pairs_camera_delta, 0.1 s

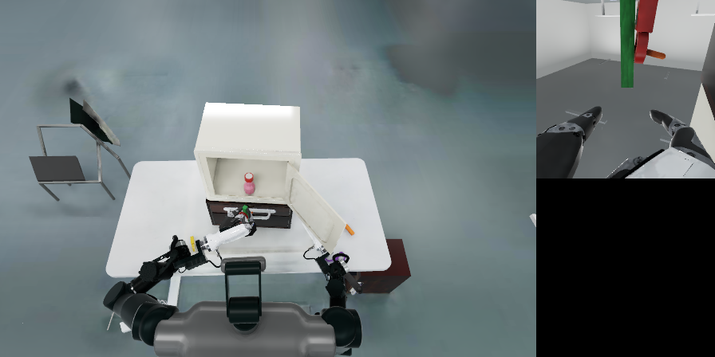R 199 118 1254, 37 -83 41, -93 -31 20, 47, tips 10 105 204, 8 177 212, -5 121 139, -23 127 137, -41 133 146. L -78 101 1036, 27 -78 56, 96 22 -16, 15, tips 4 115 198, 6 160 203, 14 120 137, 31 123 129, 49 129 136. Camera 1267, 1 -57 -82

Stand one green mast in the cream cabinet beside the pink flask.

R: position x=+0 y=+0 z=+0 grip=+5 thumb thumb_x=+0 thumb_y=+0 thumb_z=+0 index index_x=+0 index_y=-1 index_z=+0 middle middle_x=+0 middle_y=+0 middle_z=+0 | L: position x=-4 y=-9 z=+0 rotation rx=+0.6 ry=-0.9 rz=-1.1 grip=-15 thumb thumb_x=+0 thumb_y=+0 thumb_z=+0 index index_x=+0 index_y=-1 index_z=+0
